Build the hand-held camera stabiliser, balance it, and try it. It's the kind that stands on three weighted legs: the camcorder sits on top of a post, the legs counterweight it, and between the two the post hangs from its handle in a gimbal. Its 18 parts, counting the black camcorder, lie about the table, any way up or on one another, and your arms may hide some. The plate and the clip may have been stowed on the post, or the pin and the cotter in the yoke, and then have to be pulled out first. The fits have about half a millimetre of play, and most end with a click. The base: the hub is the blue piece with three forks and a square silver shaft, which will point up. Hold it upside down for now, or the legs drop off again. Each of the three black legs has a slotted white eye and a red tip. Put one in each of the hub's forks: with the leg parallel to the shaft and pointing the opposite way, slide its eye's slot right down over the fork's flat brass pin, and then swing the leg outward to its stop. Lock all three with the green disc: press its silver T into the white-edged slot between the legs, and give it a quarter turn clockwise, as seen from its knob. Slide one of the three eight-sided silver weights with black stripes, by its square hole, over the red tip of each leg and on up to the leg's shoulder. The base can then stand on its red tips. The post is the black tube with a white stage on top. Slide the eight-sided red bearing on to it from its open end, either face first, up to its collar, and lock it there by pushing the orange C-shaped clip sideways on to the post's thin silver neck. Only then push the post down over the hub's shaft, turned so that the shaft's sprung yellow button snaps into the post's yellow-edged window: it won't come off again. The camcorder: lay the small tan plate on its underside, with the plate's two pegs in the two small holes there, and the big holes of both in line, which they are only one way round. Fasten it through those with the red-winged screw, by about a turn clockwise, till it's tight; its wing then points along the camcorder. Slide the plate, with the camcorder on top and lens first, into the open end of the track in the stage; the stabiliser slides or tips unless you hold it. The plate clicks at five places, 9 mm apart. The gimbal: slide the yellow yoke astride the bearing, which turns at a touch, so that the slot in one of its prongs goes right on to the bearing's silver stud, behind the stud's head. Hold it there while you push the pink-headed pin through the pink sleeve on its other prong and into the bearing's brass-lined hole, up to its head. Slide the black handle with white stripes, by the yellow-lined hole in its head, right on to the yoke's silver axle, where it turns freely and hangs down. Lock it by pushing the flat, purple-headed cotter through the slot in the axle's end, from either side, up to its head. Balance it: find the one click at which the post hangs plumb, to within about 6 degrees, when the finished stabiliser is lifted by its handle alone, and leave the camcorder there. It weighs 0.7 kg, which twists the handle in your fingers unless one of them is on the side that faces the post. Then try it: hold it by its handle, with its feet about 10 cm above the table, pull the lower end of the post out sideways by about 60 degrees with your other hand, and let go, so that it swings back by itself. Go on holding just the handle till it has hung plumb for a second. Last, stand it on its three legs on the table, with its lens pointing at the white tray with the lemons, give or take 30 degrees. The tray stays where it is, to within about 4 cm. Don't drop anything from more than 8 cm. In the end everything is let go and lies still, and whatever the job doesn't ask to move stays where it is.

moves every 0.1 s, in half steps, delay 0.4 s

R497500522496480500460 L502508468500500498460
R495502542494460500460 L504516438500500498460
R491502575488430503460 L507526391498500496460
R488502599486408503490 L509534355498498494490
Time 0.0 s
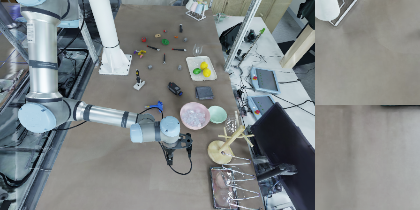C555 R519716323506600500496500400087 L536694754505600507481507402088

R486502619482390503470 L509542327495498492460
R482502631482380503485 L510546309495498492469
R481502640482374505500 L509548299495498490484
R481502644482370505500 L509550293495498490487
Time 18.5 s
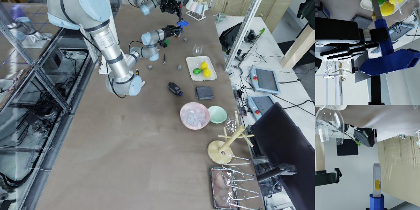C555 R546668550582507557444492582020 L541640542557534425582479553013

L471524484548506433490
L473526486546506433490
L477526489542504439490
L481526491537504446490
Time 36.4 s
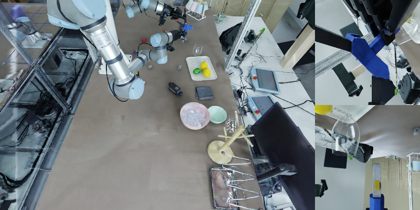C555 R554674544571523566431504572020 L554655563595531496474584548013

L498502500490498499490
hold
L500498498498500500515
L500498498498500500515
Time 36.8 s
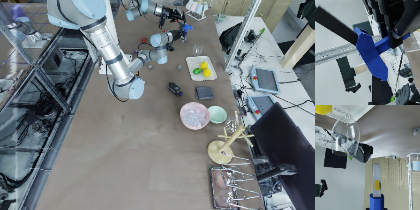C555 R554674544571523566431504572020 L553657565596527494477592531013

L500498498500500500515
L500498498500500500515
L500498498500500500514
hold
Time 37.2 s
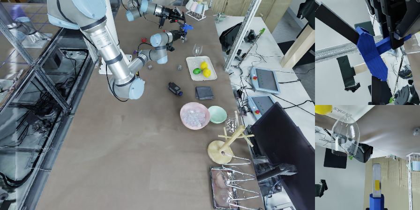C555 R554674544571523566431504572020 L553657565596526494477593529013

hold
hold
hold
hold
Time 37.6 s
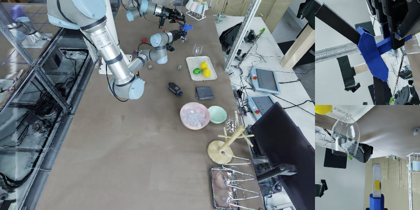C555 R554674544571523566431504572020 L553657564596526494477593528028

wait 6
L478494501
L456488503
L426486507500500502507
L406488508498500506507
L400512510495500516507
L401534512492500529507
L417580515489498547500
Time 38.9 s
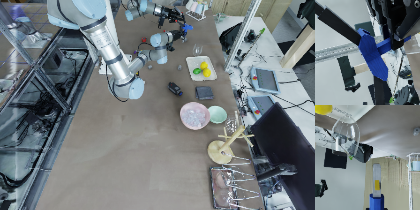C555 R555674544571523566431504572020 L550656564596526494476593529028

L431620518484498563500
L447658519481496579500
L459686521478494592500
R480494497502496500490 L463700522476494598500
